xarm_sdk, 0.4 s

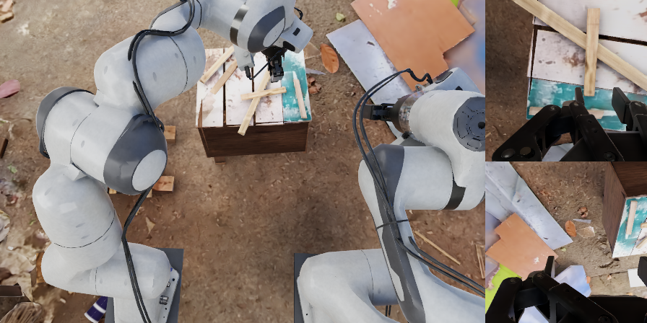R 345 -320 639, 48 -1 -88, 1 100 0, 88. L 536 -78 463, -7 -5 -100, 98 21 -8, 36. Camera -37 -22 1402, 32 2 -95, 4 -100 -1
right.set_servo_cartesian([344.6, -319.9, 638.8, -179.9, 28.8, 179.3])
right.set_gripper_position(850)
left.set_servo_cartesian([535.9, -77.8, 462.6, -175.5, 2.2, 102.1])
left.set_gripper_position(351)

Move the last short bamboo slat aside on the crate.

right.set_servo_cartesian([344.6, -320.0, 638.9, -179.9, 28.8, 179.3])
right.set_gripper_position(846)
left.set_servo_cartesian([537.0, -82.6, 461.5, -174.8, 3.1, 101.6])
left.set_gripper_position(352)
